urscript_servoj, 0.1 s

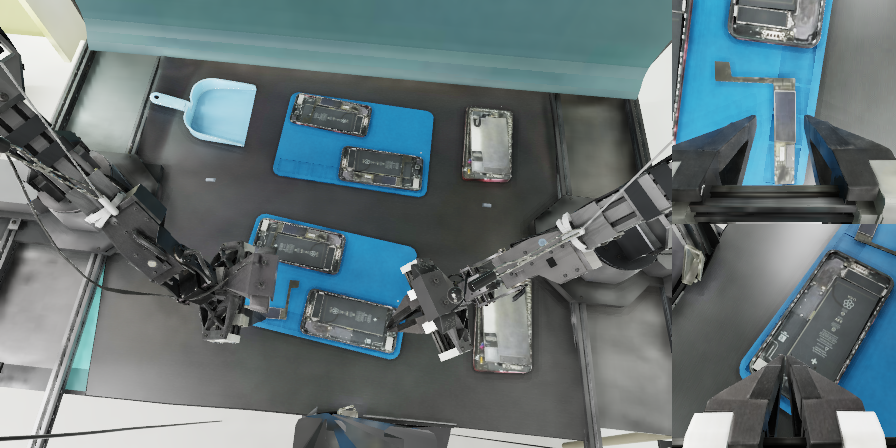R joints 27 5 51 -2 -14 4, -180 -103 60, -33 66 -67, 90 44 -1, 0. L joints -34 5 39 36 26 -65, -167 121 47, 0 -47 -88, -100 -2 2, 35. Camera -320 -8 778, 39 2 -92, 10 -99 2
servoj([0.4763, 0.0809, 0.8933, -0.0321, -0.2419, 0.0621]) # right
rq_move(255) # right
servoj([-0.5848, 0.0907, 0.6852, 0.6245, 0.4563, -1.1271]) # left
rq_move(116) # left

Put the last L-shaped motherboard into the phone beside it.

servoj([0.4832, 0.1065, 0.9171, -0.0154, -0.2792, 0.0430]) # right
servoj([-0.5970, 0.1027, 0.6706, 0.6564, 0.4540, -1.1561]) # left
rq_move(113) # left
